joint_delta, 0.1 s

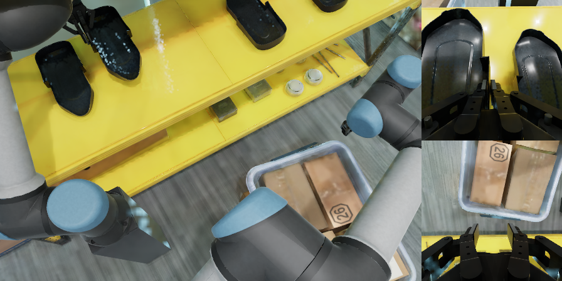R joints -163 -35 50 -104 -90 107, 755 111 129, 0 0 -100, -100 1 0, 42. L joints -115 -43 66 -76 -105 161, 196 827 115, -1 -64 -77, -100 2 0, 5. Camera 186 -28 1004, 19 33 -92, 87 -50 0

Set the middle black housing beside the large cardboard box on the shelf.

R461482627386500316499 L500500500500500500495
